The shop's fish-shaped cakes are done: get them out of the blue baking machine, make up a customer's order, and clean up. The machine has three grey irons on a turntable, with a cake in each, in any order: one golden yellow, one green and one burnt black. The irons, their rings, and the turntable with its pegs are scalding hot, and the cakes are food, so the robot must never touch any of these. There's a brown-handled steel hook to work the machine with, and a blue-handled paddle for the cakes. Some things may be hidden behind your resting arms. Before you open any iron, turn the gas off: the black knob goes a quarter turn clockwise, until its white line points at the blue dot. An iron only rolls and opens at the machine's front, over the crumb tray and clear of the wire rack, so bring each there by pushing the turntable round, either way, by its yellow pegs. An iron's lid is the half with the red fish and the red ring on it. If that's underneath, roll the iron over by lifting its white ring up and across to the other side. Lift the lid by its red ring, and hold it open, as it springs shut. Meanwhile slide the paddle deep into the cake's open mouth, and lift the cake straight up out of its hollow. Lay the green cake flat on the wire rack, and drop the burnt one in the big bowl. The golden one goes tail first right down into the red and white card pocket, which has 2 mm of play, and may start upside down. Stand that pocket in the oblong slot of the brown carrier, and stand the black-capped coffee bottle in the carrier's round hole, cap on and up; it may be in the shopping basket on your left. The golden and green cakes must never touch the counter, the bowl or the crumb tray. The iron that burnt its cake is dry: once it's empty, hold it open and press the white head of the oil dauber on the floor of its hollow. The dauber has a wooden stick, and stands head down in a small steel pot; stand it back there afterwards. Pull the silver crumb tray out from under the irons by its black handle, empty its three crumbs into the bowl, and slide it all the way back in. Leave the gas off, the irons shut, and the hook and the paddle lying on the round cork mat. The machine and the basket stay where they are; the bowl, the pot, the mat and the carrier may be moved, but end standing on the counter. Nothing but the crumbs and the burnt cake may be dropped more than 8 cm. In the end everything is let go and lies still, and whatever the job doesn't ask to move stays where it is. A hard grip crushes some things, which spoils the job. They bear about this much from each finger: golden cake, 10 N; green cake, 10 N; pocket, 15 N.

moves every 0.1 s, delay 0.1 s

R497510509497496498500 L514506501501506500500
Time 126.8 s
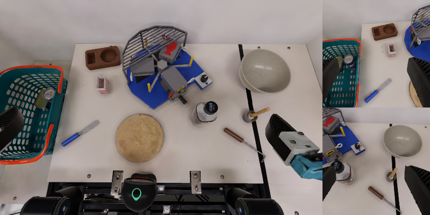C572 R568569268500567574600497503094 L424565270502559580600503495093

R494520519494492495500 L528512503503512501500
R494521521493491495500 L529511503504512501500
R493522524491489494492 L531510505503513500500
R491522525490486494492 L533509506502514499500
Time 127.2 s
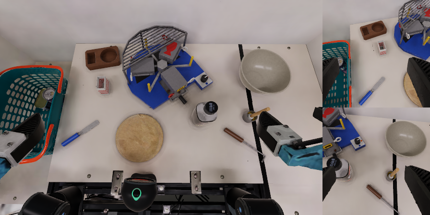C572 R567575272498572569599493510092 L432570270512560579598504482093

R494518521492489495495 L529507505502512499500
R494516521493488494495 L534509504501514499500
R494516522493487492500 L540512504499516498500
R494514521494487492500 L536512506499514499500
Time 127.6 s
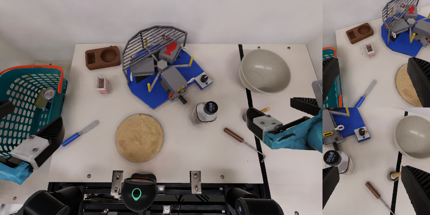C572 R564583278494580560597490524083 L441573271524559577595504468093

R494515523494487494500 L540514505498515499500
R494516524493486495500 L543516505497516500500
R493516524493486496500 L544516504497516500500
R492517524493486497492 L546516504496515500500
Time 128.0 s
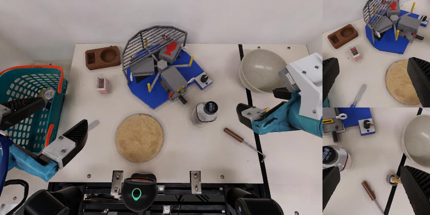C572 R562590285491587549591487539082 L452578272535561571588504453093

R493518524494486497492 L547516504496515500500
R493519525494486497495 L546516503496514500500
R493520526495485497495 L546516503497513500500
R493520527496485498495 L547516503497512500500
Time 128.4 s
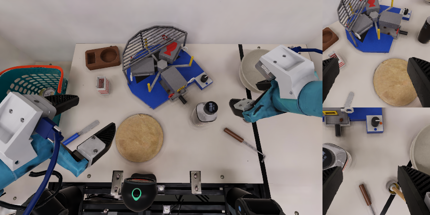C572 R560598292487591539583489554073 L466584273545565562580503440093

R493520526496485498500 L546516503497511500500
R493520527497484499495 L546516503497510500500
R493520528497484499495 L546515503497510500500
R493521528498484499500 L546512503498509500500
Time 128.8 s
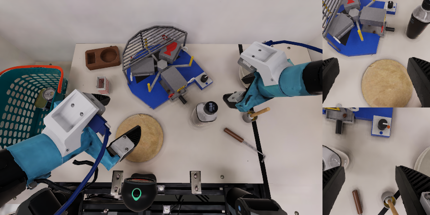C572 R557606299482594530572492569067 L479592274549570553572502430093

R493521528499484499495 L547510504499509499500
R492522529499484500495 L548510504499508498500
R492522529500484500500 L547511504499508498500
R492522529501483500495 L548511504499507498500
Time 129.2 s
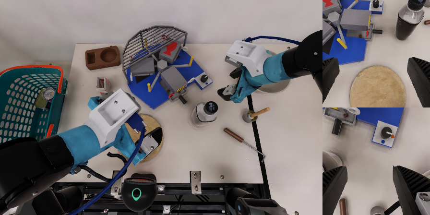C572 R555614308478595522559494581061 L492597275552572546565501424093

R492523529501483500495 L548512504500507498500
R492522529502483501500 L547512503500506498500
R492523530503483500494 L547511503500506497500
R492523530503483500495 L547511503500505497500
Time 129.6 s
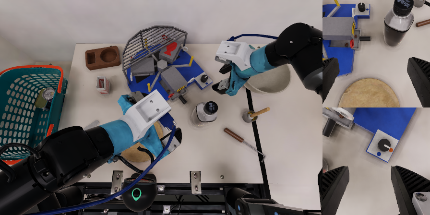C572 R552623316474595517542495590055 L506603276555573541559501419093

R493521528504484499500 L545510504500504497500
R494514520503488499500 L534505502500503497500
R495506512502493500500 L529504502500502496500
R496500506502497500500 L526503502501502496500
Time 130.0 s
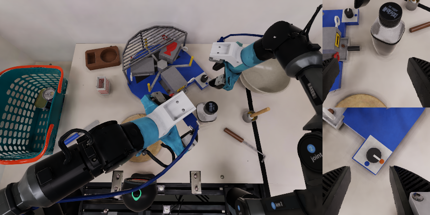C572 R551630324472595515529493596052 L517608277557573538555501416093

R496497503 L526502501501502496500
R497497502 L523502500500502497500
R497497502 L520501500500501497500
R497497502 L518500501500501497500
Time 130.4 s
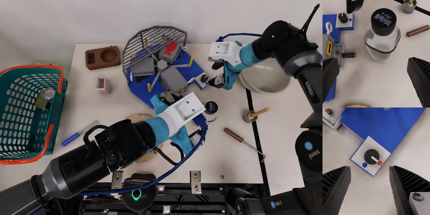C572 R551631324472595515527493596052 L523610278558572537553501415093

R498497502 L517499500500501497500
R498498501 L516499500500501497500
R499498501 L516499500500501497500
L515499500500501497500
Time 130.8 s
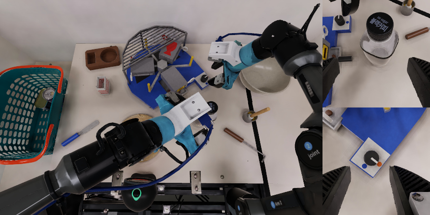C572 R550630325472595516527492596052 L526612278559572537552500415093

L512498499500501497500
L510497499
L508496498
L508496498
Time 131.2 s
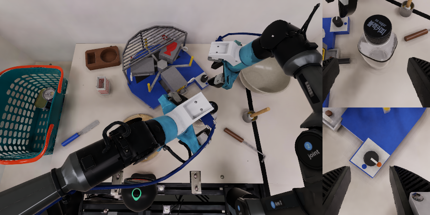C572 R550630325472595516527492596052 L528612279560572536552500415093

L507496499
L507496499
L506497499
L504498499
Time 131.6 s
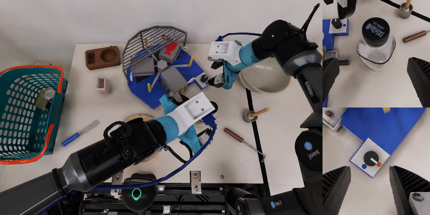C572 R550630325472595516527492596052 L529612278561571536552499415093

L502499500
hold
hold
hold
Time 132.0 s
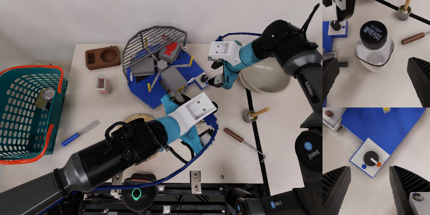C572 R550630325472595516527492596052 L530611278561570536552499414093

hold
R496509501497499502500 L505512503
R493518503495497504500 L511524506
R491525503494497504500 L516530509
R491530500493497504500 L518532510
R493527498494498502500 L519528511
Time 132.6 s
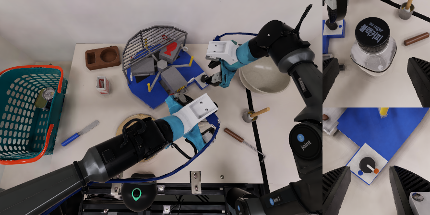C572 R548634327468594514525494597052 L534619280561571536552499414093

R493524499496499501500 L520522512
R496516499 L518516511
R497511499 L515512509
R499509498499500500467 L508507506
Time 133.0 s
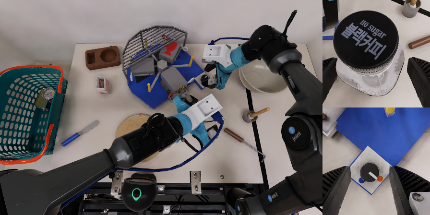C572 R546639327467594510524498597052 L540627284561571536552499414093

R500508497498500500467 L504502503
R500509497498500500480
R500508498498500500493
R500508498498500500493
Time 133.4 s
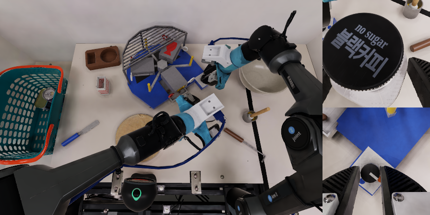C572 R546639327467594511524497597027 L541629285561571536552499414093

R500507498498500500493
R501507498497508498490 L499499500500500500460
R501507498496515495490 L500499500501500500460
R501507498495522494490 L500500500501500500460
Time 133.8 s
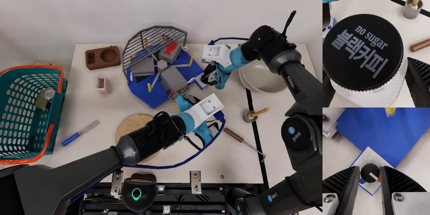C572 R546639327468594511527498596027 L541629285561571536552499414076

R501507499494524495490 L499500500500500500460
R501508499493525498490 L500500500500500500460
R501507499493525501490 L500500500500500500460
R501508499493525503490 L499485500
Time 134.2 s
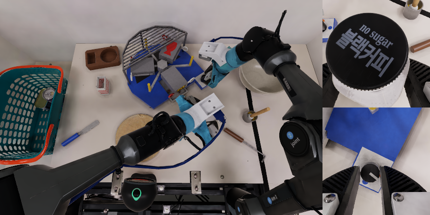C572 R546639327475596513550501587026 L541628285561570536552499414071

R501508498494524503504 L498470500
R501508498495517502500 L498471499
R501509498496514501500 L485470500500497500490
R501509498495514501500 L472473500499494500490
